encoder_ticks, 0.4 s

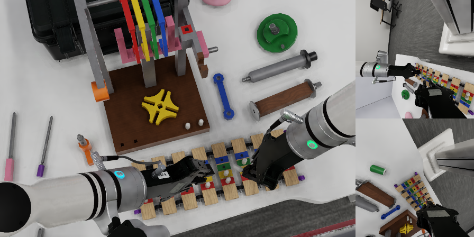R joints 19 105 -121 -82 58 67 150, 250 -92 69, -1 43 -90, -85 47 23, 3. L joints -26 -99 139 73 -99 -35 163, 261 -10 102, 8 -75 -65, -19 63 -75, 18. Camera 110 69 822, 32 -9 -94, -27 -96 0
2259,3242,676,1116,2704,2805,3759,3,1747,924,3635,2882,921,1647,3905,18

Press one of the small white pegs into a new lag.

2247,3257,683,1121,2708,2795,3775,0,1747,924,3635,2882,921,1647,3905,16
